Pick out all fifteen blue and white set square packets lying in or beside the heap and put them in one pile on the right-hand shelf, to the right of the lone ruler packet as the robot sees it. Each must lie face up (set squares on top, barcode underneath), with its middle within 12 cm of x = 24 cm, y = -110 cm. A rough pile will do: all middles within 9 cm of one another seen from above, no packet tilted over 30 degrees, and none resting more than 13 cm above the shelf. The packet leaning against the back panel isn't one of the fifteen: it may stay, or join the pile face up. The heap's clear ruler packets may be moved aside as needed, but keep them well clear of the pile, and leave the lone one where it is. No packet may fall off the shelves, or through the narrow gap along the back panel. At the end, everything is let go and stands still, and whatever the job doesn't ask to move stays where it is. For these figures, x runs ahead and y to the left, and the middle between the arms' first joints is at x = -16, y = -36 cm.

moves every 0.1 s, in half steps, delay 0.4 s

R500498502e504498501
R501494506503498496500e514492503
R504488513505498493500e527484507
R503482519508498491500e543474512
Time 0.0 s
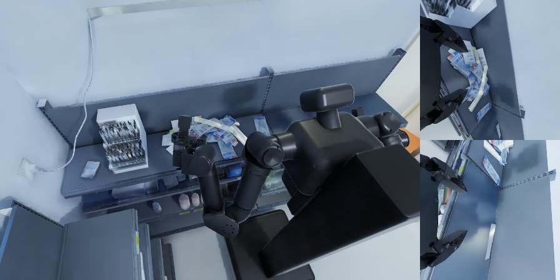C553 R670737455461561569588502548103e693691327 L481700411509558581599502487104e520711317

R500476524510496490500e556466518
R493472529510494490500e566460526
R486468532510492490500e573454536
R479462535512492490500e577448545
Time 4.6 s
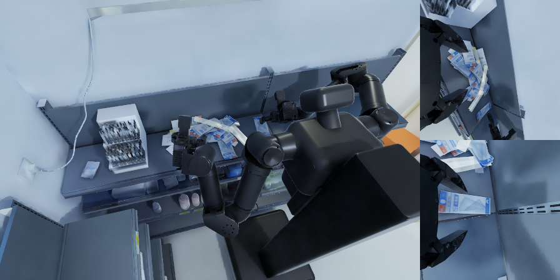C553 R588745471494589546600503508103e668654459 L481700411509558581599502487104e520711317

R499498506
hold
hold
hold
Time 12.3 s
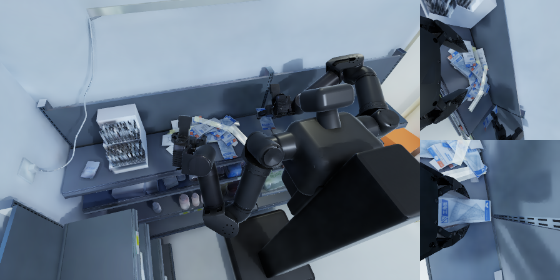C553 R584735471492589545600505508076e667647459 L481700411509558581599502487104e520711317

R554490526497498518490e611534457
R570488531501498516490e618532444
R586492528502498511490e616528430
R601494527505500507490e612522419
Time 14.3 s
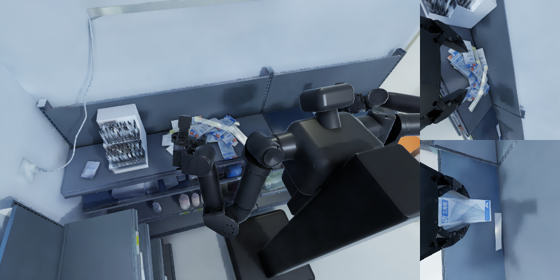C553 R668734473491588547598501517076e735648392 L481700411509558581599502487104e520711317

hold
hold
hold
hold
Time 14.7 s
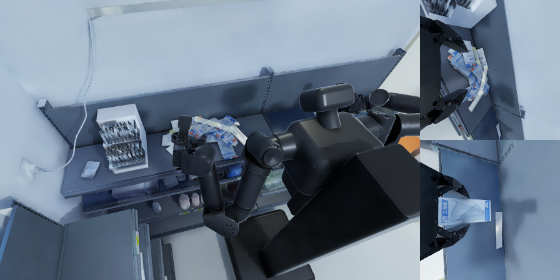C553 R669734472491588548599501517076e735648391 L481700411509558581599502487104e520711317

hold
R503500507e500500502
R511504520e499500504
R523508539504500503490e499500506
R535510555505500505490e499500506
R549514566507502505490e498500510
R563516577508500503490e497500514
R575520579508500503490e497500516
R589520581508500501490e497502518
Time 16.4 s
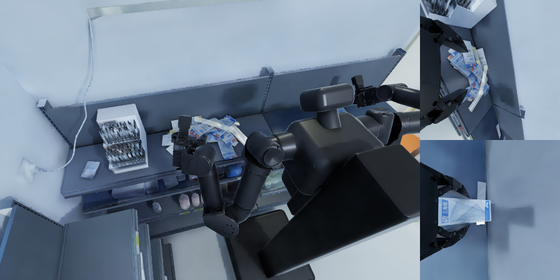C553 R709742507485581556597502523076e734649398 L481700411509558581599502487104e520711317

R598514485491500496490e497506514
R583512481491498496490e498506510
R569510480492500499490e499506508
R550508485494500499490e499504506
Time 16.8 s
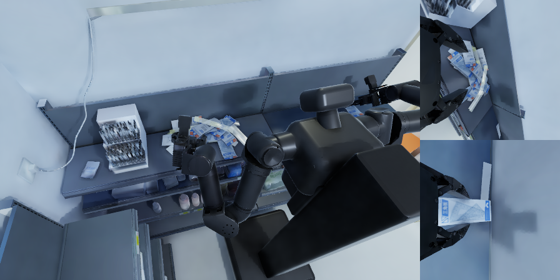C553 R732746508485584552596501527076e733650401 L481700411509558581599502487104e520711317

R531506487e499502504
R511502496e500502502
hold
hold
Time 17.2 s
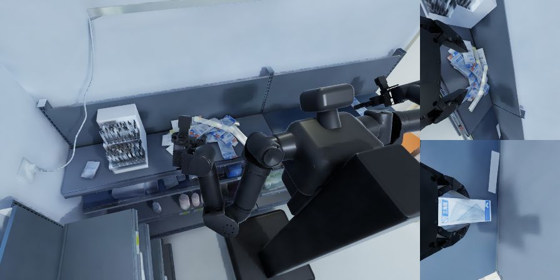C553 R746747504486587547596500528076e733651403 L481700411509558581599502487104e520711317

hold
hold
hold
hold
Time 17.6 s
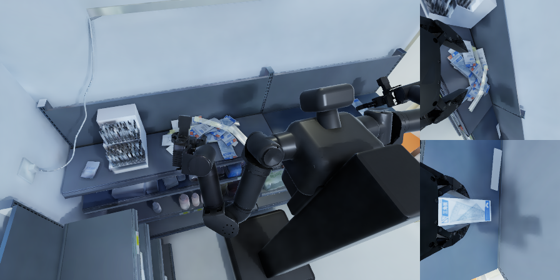C553 R747747504486587547596500529076e733651403 L481700411509558581599502487104e520710317

hold
L500500502500502502500e496498499
L495498505497506506500e484490497
L490496510492510511500e467476494
L487494518489516516500e451462491
L487494526486524522500e439450491
L486494532483528525500e428438495
L489496541479534527500e420424502
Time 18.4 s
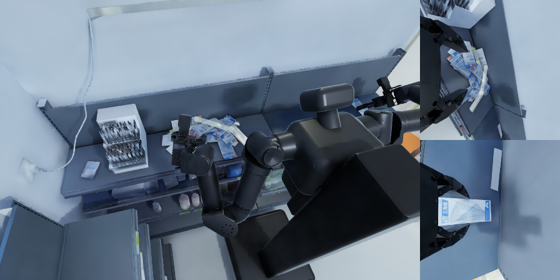C553 R747748504486587546596501529076e733651403 L480699412510560580599505484104e516708316

L495498550477538528500e412414512
L501502559476542530500e413406523
L511508565476546530500e416400536
L522516569474550530500e422396551
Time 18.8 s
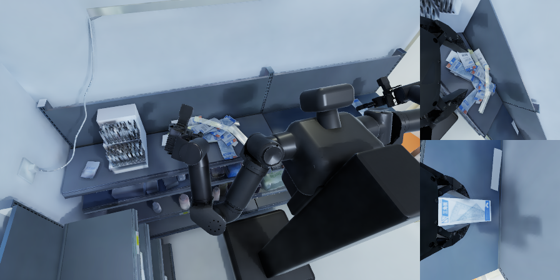C553 R747748504486587546596501529076e733651403 L478698420514571569590520461104e502694317

L534524571475552528500e427394568
L546534573475554524500e436396584
L557544569474556522500e448402598
L567552565474556520500e460412611
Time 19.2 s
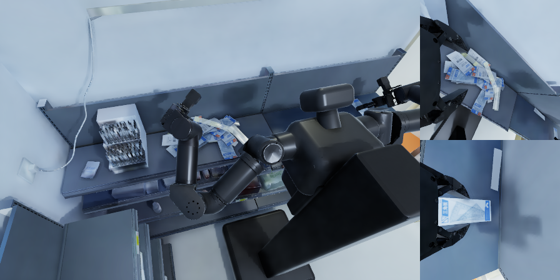C553 R747748504486587546596501529076e733651403 L481699433517584551566529431104e486675325

L576558561475554516500e472422619
L582566552475552514500e486434621
L588572542478550510500e496448621
L585564534480548509500e508456613
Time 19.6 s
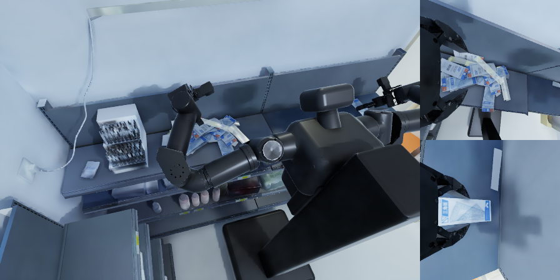C553 R747748504486587546596501529076e733651403 L492706447520593530531523408104e477658344

L582558527483544505500e515468608
L578558516483538503500e519480597
L570554507485532503500e522488581
L558544503487526502500e520492567
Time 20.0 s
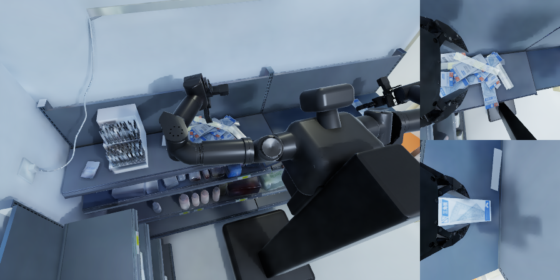C553 R747748504486587546596501529076e733651403 L507717455520597512500512401104e475648363

L545532500492520501500e516496548
L524520500496510499500e511498528
L510510500e504500513
hold
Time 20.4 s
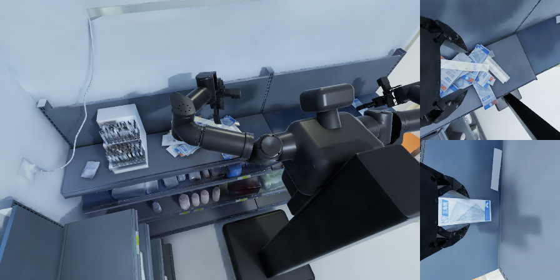C553 R747748504486587546596501529076e733651403 L521727457520598497477502403104e478644379

hold
hold
hold
L501510504500502500460
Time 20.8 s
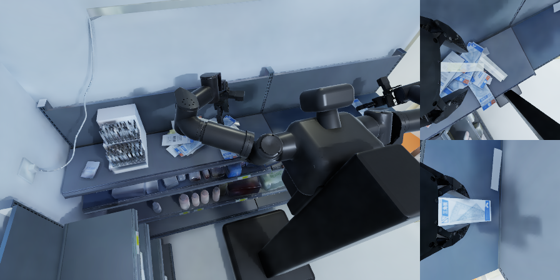C553 R747748504486587546596501529076e733651403 L524730457520598495473500404104e480644384

L501520506500500502460
L499528508500500502460
L497530506500500502468
L497532506500498502483
L499528504500498502491
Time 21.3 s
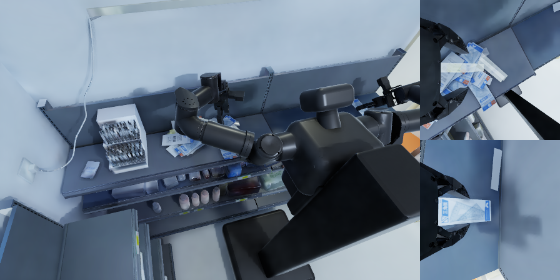C553 R747748504486587546596501529076e733651403 L524732458519598495472500404075e481645385

L497528506
L495528507
L497530506
L497526504500500502500
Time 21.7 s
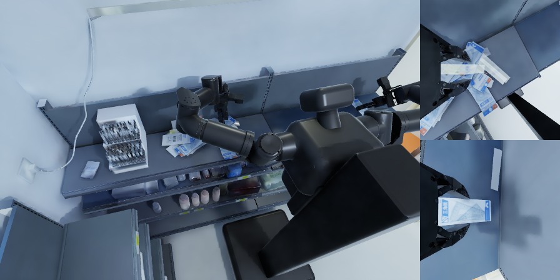C553 R747748504486587546596501529076e733651403 L524737460518598495473501404051e481646387

R508508501 L498526502
R514516503 L498526502
R518524503 L496522499
R518526503 L498516498
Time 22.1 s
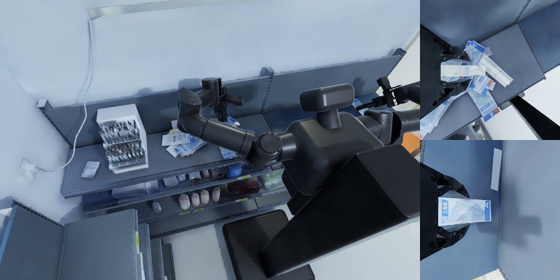C553 R748748504486587546596501529076e733651404 L523742461518598496473501404051e482648389

R518528503 L498514500
R512518500 L498510500
R506520499 L498508500
R504524501 L498506500
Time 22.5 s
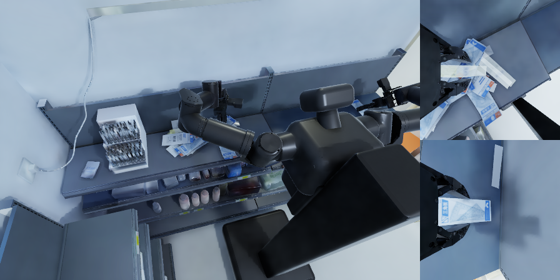C553 R750751505485587547596501529076e732653405 L523746462517598496473500404051e483649390

R502524498 L500504498500500500492
R500518498 L502502498500500500492
R500508498500502500529 L502502498500500500470
R500500500500500500529 L500502498500500500474
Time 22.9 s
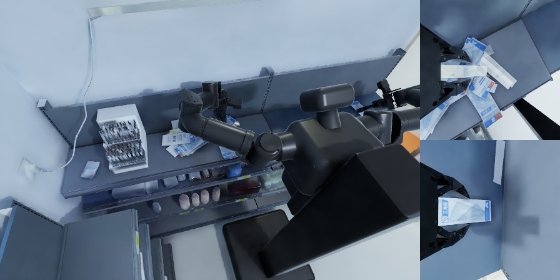C553 R752756505486587546596500529076e732655408 L522747462517598496473500404050e483649391

R500496500500500500524 L500502498500500502481
R500496500500500500511 L500500500500500502482
R502486500 L500490500500500500482
R500478502 L500482500
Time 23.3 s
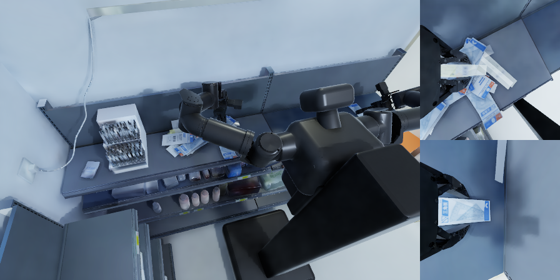C553 R752758505486587546596501528093e731656409 L523747462518598495473500404038e483649391

R498460500 L500462500
R494448497 L498446498
R492432476 L500432488
R487424457 L505426474
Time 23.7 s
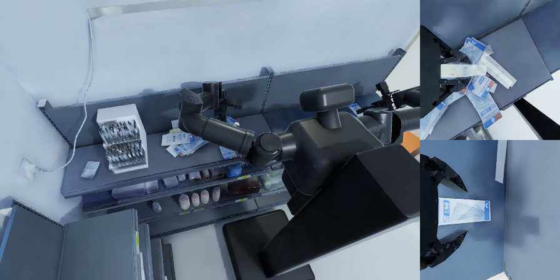C553 R753756505486588546596500528104e732655407 L523746461517598495473500404038e483648390

R488422441 L508422465
R484424434 L509422463
R489454459 L504452480
R496484489 L501480496
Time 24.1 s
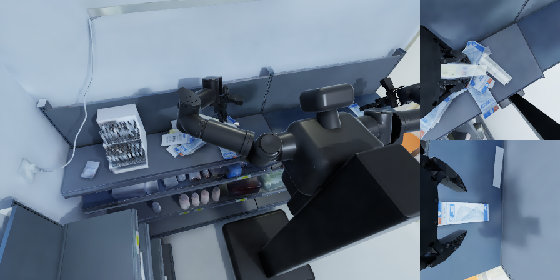C553 R751744499486588546596501528104e733648400 L524735458517598494473499404038e481645386

R496500501
hold
hold
hold
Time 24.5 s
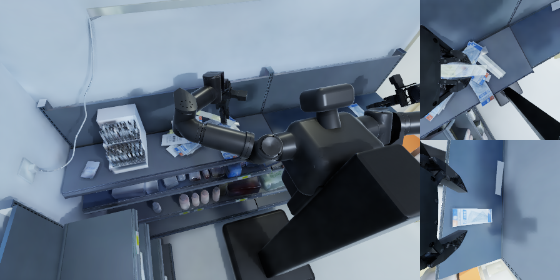C553 R750735491486588546596501528104e734641390 L525725454517598496473500404038e479643380

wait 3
L513500508500498498490e504498509
L552498528503492492490e512490533
L599500549504486489490e527484564
L633506553502482488490e543480587
L647518543500482490490e555482598
L642528524499484496490e564486597
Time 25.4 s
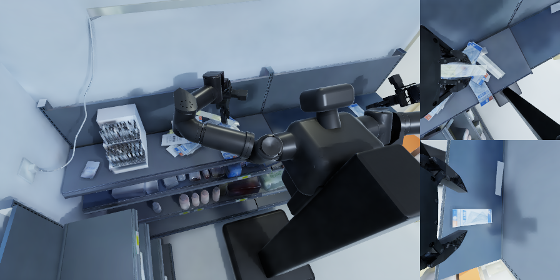C553 R749735491486588546596501528104e734641390 L529725456520598497477502403038e481642383

L623534504496486501490e565492587
L596532489495492505490e558496570
L559522488495496505490e539500544
L526510492e519502520
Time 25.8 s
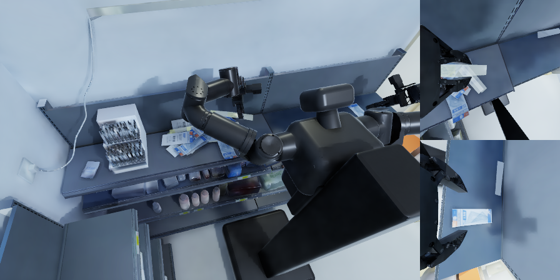C553 R749735491486588546596501528104e734641390 L555727465528596503494504400038e489639398

L508504501
hold
hold
hold
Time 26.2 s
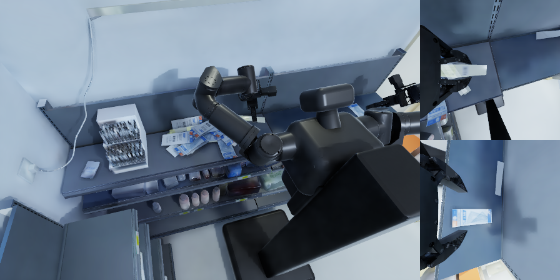C553 R749735491486588546596501528104e734641390 L568731463525597500498501400038e497638408

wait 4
L508504512502500500490e507506507
L531514540506494501490e527522531
L565528567506488499490e554544559
L604542576505486495490e582568574
L632554569501482492490e602588576
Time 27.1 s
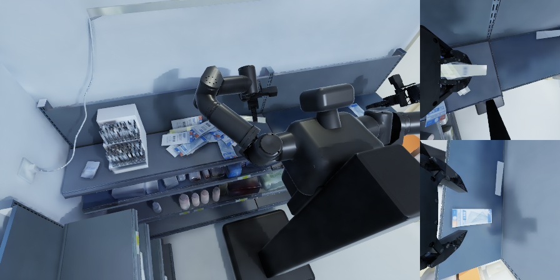C553 R749735491486588546596501528104e734641390 L569732466525597503500503400038e501641412

L648562545496480489490e612600565
L649562519490480486490e609598548
L624554498488482488490e592582529
L581536488489488492490e561552513
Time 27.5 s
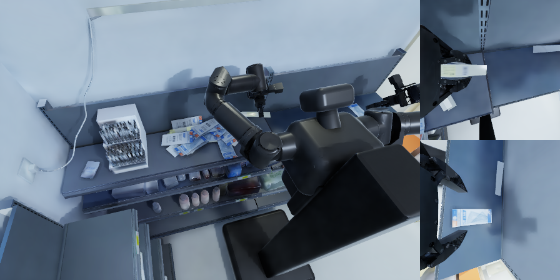C553 R749735491486587546596501528104e734641390 L585738481526596510511508401038e512650421

L537516488495496495490e526524505
L509504496
hold
hold
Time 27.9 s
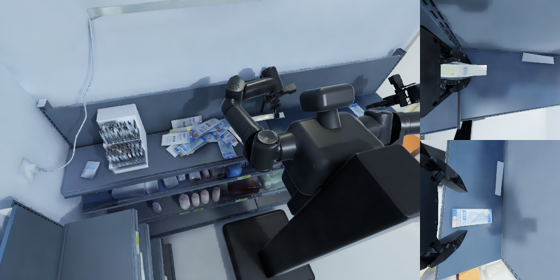C553 R749735491486587546596501528104e734641390 L608747484531595508524501403038e528663429

hold
L498512500
L498524500
L498530500
L498528500
L500526500
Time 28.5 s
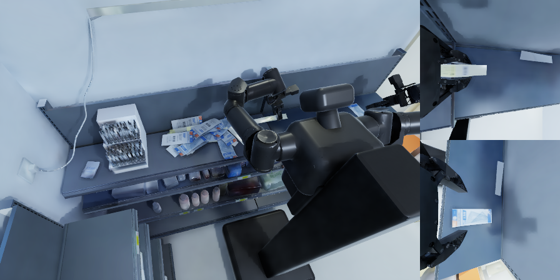C553 R749735491486587546596501528104e734641390 L609748483532594508524500403038e531666429

L500526500
L502524498
L502512498500500500522
L502502498500500500522
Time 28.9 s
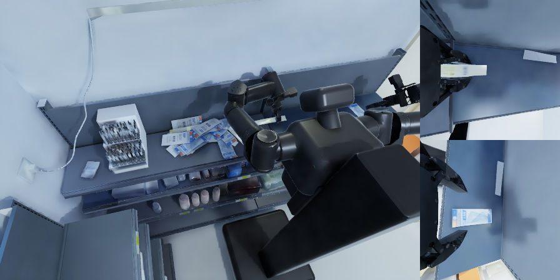C553 R749735491486587546596501528104e734641390 L609754484532594508524500403038e531669428

L502496500500500500518
L502496500500500500507
L502488500
L502480500
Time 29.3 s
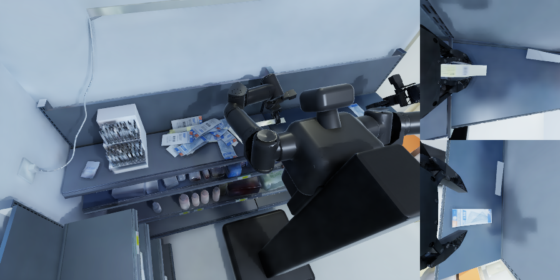C553 R749735491486587546596501528104e734641390 L609756483532594508524500403051e531670428

L500460500500502500540
L496448497500502500540
L481432492502500500536
L466426484502500500518
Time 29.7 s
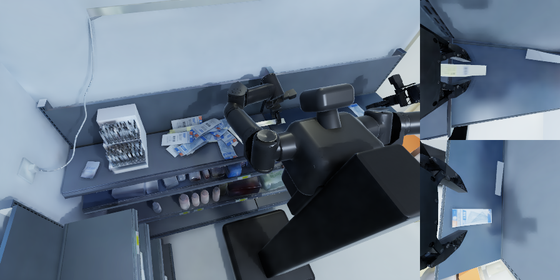C553 R749735491486587546596501528104e734641390 L609755483532594508525500403058e531669428

L455422480502500500507
L451422477
L470452488
L487482502
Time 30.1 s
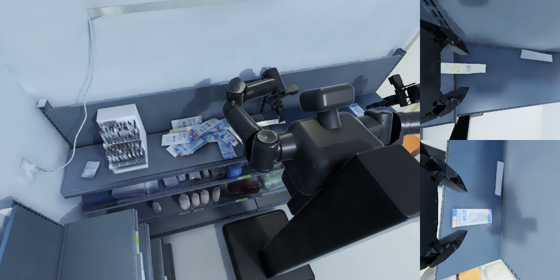C553 R749735491486587546596501528104e734641390 L606743480532594507524500403101e527664428

hold
hold
hold
hold
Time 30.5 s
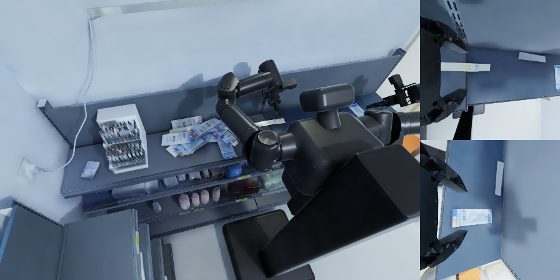C553 R749735491486587546596501528104e734641390 L601733477532594508524500403102e520659426

L494498501e494502497
L484496501499500494500e478508488
L465494500500498488500e452516475
L443494500501498486500e430524459
L424492494499498484500e415530442
L405492485501498482500e404532424
L385492473503500486500e399530406
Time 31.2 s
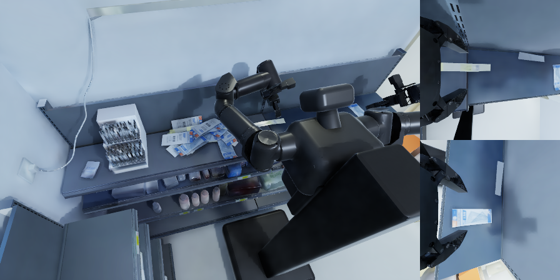C553 R749735491486587546596501528104e734641390 L597732478536593508524500403102e514660423

L371494458504500491500e404524391
L368494445505502497500e412518380
L362498430504504503500e423508374
L370500419501506508500e435498374
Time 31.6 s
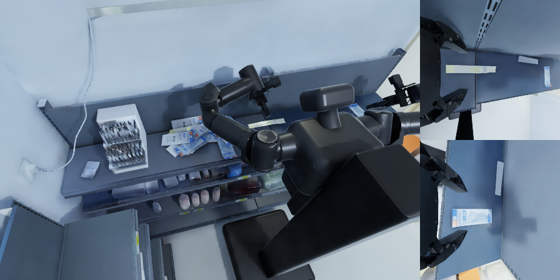C553 R749735491486587546596501528104e734641390 L580730475546589509522499403102e498665409

L377502415500506512500e450490381
L393500416499506514500e463484392
L410502423497504516500e474482408
L434502439498504512500e484484432
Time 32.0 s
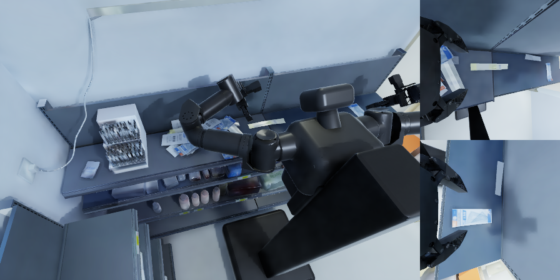C553 R749735491486587546596501528104e734641390 L553728463545589510518502402102e483667387

L462500461499502508500e491488458
L483502483e497494483
L499500496
hold
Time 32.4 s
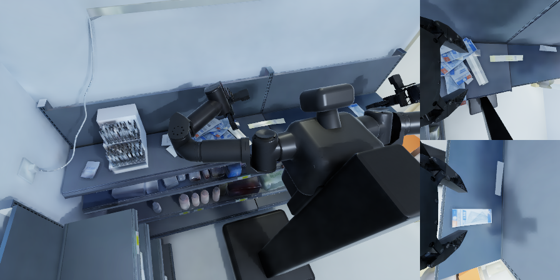C553 R749735491486587546596501528104e734641390 L536727448537593508513503401102e476664369

hold
hold
L498502502e500500500
L491504506498502498500e500500502
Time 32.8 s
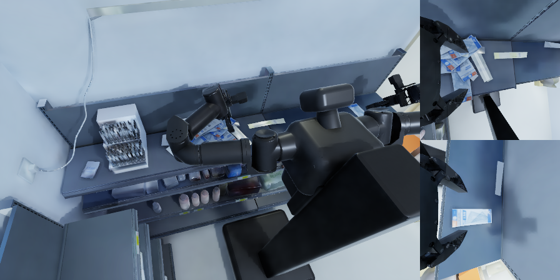C553 R749735491486587546596501528104e734641390 L533728446535593507513503401102e476663366

L481506515497502495500e500500502
L468508521497500493500e500498502
L459510525499502492500e500498502
L444512526499502492500e500498502
L430516526499500494500e500496502
L418516524499500494500e499496504
L407516518499500494500e499496504
